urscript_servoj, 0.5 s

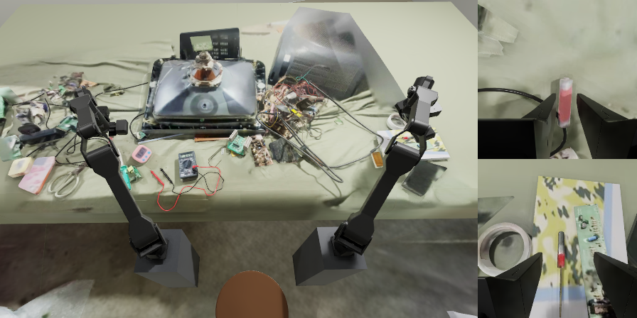R joints -33 140 130 -56 25 46, 435 -677 95, 8 -56 -83, -99 -11 -2, 50. L joints 31 144 129 -61 0 24, 469 586 29, 21 12 -97, 12 -99 -10, 21. Camera -199 40 874, 54 -1 -84, -2 -100 0
servoj([-0.5716, 2.4468, 2.2714, -0.9794, 0.4447, 0.7985]) # right
rq_move(106) # right
servoj([0.5350, 2.5217, 2.2563, -1.0623, 0.0007, 0.4184]) # left
rq_move(194) # left

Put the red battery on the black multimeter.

rq_move(105) # right
servoj([0.5355, 2.5499, 2.2555, -1.0321, 0.0005, 0.4202]) # left
rq_move(255) # left
